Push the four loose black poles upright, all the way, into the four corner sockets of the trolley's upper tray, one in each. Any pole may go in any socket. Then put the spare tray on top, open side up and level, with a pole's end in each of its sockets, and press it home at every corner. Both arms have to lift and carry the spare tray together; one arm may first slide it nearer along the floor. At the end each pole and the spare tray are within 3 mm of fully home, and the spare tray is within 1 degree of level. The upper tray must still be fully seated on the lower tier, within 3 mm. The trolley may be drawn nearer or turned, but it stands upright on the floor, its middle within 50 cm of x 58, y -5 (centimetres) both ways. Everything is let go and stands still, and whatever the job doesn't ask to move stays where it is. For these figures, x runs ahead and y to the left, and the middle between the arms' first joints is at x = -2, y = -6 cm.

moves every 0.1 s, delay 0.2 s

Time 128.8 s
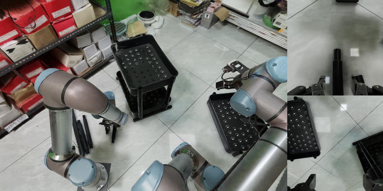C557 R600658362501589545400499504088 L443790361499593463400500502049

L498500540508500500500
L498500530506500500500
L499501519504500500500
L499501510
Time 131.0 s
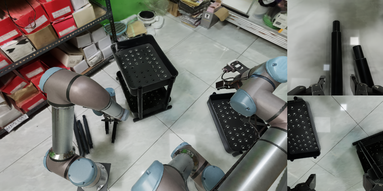C557 R600658362501589545400499504088 L443795376499597474400500502049

L501521493
L501519494
L501513495
L501509497
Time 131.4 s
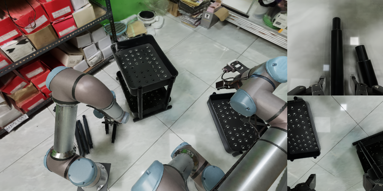C557 R600658362501589545400499504088 L443800375499597474400500502049

L501505498
L500502499
L500501499
hold
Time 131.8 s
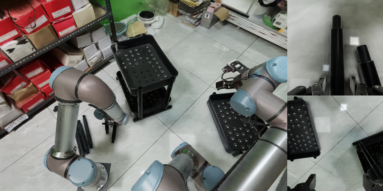C557 R600658362501589545400499504088 L443803374499597474400500502049

hold
L501500499499500500460
L501500499499500500460
L500499499499500500460
hold
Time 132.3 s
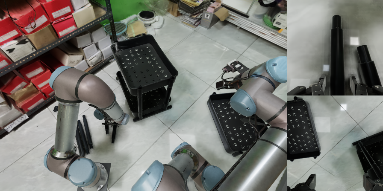C557 R600658362501589545400499504088 L443803374499596474400500502049

L500499500500500500464
L500499501500500500473
L500493501500500500473
L500488501500500500473
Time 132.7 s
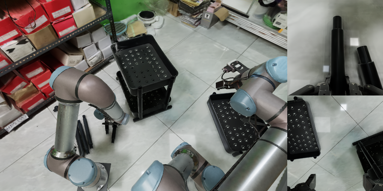C557 R600658362501589545400499504088 L443803373499596473400500502028

L500472501
L500457502
L497436508502501499490
L494420514503502498490
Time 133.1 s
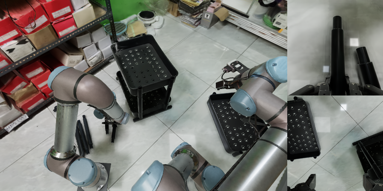C557 R600658362501589545400499504088 L443800373499596473400499502028

L487410529506505497490
L482406543509508495490
L477405555512510494490
L473405562513511493490
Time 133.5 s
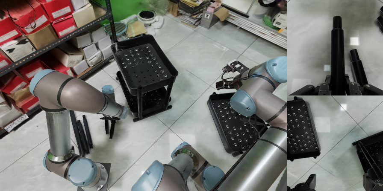C557 R600658362501589545400499504088 L442783377500597475400501504028

L471405566514512493490
L470405568514512493490
L470404569515512493490
L470404570515512493490
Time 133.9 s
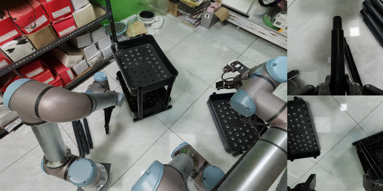C557 R600658362501589545400499504088 L437761391504599484401506513028

L470404570515512493490
L470405570515512493490
L469405570514512493490
L469405569514513492490
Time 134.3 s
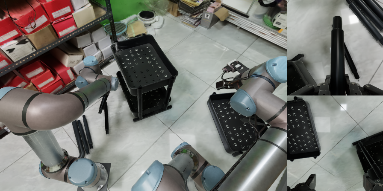C557 R600658362501589545400499504088 L431738408510599495404511524028

L469405569514513492490
L470406569514513492490
L473407571516512492490
L476407572517512492490
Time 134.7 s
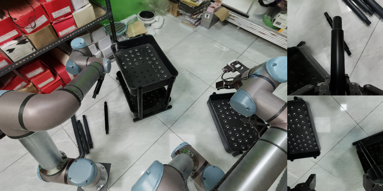C557 R600658362501589545400499504088 L425715426517599505408514536028

L484410576521511490490
L491411579523511489490
L503416583528510486490
L513419586532509485490
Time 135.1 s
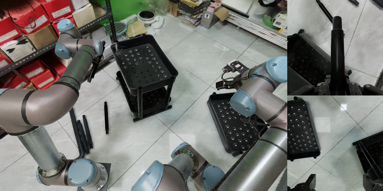C557 R600658362501589545400499504088 L420693444525595516413515547028

L526424589536508482490
L535429590540507481490
L545434590542506479490
L551438589544506478490
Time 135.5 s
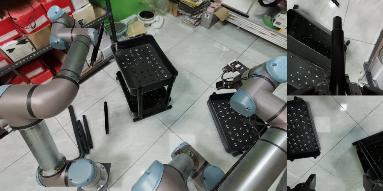C557 R600658362501589545400499504088 L423676461538587533418514556028

L552444584542505479490
L553448578541505479490
L547463567536504482490
L542476558531504484490
